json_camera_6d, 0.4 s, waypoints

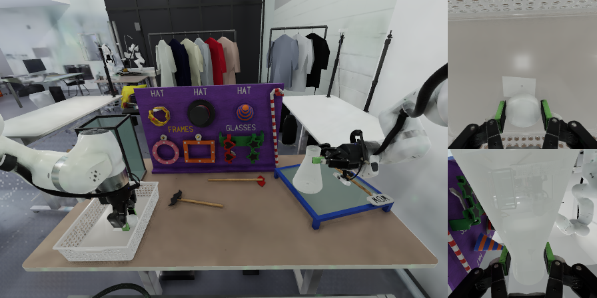R 311 26 702, -100 7 -2, 5 47 -88, 47. L -330 253 694, 3 88 48, 1 -48 88, 51. Camera 558, -4 -87 -48
{"right": {"position": [0.311, 0.026, 0.702], "rotation": [0.057, 0.882, 0.469, 0.049, 0.466, -0.883], "gripper": 0.047}, "left": {"position": [-0.330, 0.253, 0.694], "rotation": [-0.999, 0.023, 0.029, 0.015, -0.478, 0.878], "gripper": 0.051}}

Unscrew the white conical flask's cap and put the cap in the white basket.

{"right": {"position": [0.311, 0.026, 0.702], "rotation": [0.057, 0.882, 0.469, 0.050, 0.466, -0.883], "gripper": 0.076}, "left": {"position": [-0.330, 0.254, 0.694], "rotation": [-0.999, 0.029, 0.032, 0.015, -0.479, 0.878], "gripper": 0.066}}
